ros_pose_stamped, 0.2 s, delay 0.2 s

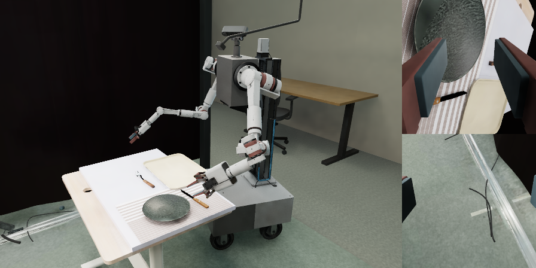R 716 -402 -39, 75 -1 -66, 0 -100 0, 78. L 536 758 173, 54 -59 -60, 40 -44 80, 35. Base. Head 45 49. Camera 792 1737 773, -27 -90 -34, -96 28 0
right_pose: {position: {x: 0.7155, y: -0.4022, z: -0.0386}, orientation: {x: 0.911, y: -0.001, z: 0.412, w: 0.002}}
right_gripper: {position: 0.0782}
left_pose: {position: {x: 0.5358, y: 0.7584, z: 0.1728}, orientation: {x: 0.834, y: 0.324, z: 0.163, w: 0.416}}
left_gripper: {position: 0.0352}
base: {forward: 0.0000, left: 0.0000, turn_left: 0.000}
head: {pan: 0.779, tilt: 0.860}

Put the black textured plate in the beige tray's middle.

right_pose: {position: {x: 0.7155, y: -0.4021, z: -0.0387}, orientation: {x: 0.911, y: -0.001, z: 0.412, w: 0.003}}
left_pose: {position: {x: 0.5229, y: 0.7432, z: 0.0890}, orientation: {x: 0.816, y: 0.312, z: 0.178, w: 0.454}}
left_gripper: {position: 0.0209}
base: {forward: -0.0001, left: 0.0000, turn_left: 0.001}
